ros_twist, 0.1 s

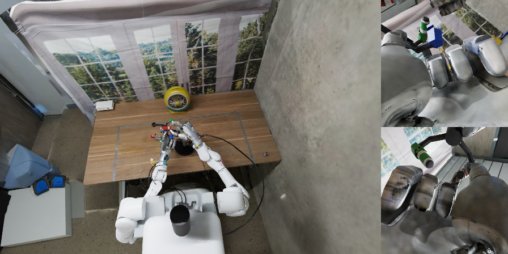R 488 52 381, 22 98 1, -71 17 -68, 13, tips -33 -154 235, -33 -176 236, -11 -149 138, 8 -150 135, 27 -154 126. L 509 76 317, 40 -35 84, 76 -38 -52, 31, tips -54 147 233, -52 186 233, -27 152 133, -6 155 129, 17 164 122. Camera -182 -35 1406, 55 -3 -84, -7 -100 -1

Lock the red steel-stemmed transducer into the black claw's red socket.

right_twist: {linear: {x: 0.000, y: 0.000, z: 0.000}, angular: {x: 0.00, y: 0.00, z: 0.00}}
right_gripper: {position: 0.000}
right_thumb: {thumb_x: 0.000, thumb_y: 0.000, thumb_z: 0.000}
right_index: {index_x: 0.000, index_y: 0.000, index_z: 0.000}
right_middle: {middle_x: 0.000, middle_y: 0.000, middle_z: 0.000}
right_ring: {ring_x: 0.000, ring_y: 0.000, ring_z: 0.000}
right_little: {little_x: 0.000, little_y: 0.000, little_z: 0.000}
left_twist: {linear: {x: 0.000, y: 0.000, z: 0.000}, angular: {x: 0.00, y: 0.00, z: 0.00}}
left_gripper: {position: 0.034}
left_thumb: {thumb_x: 0.000, thumb_y: 0.000, thumb_z: 0.000}
left_index: {index_x: 0.000, index_y: 0.000, index_z: 0.000}
left_middle: {middle_x: 0.000, middle_y: 0.000, middle_z: 0.000}
left_ring: {ring_x: 0.000, ring_y: 0.000, ring_z: 0.000}
left_little: {little_x: 0.000, little_y: 0.000, little_z: 0.000}
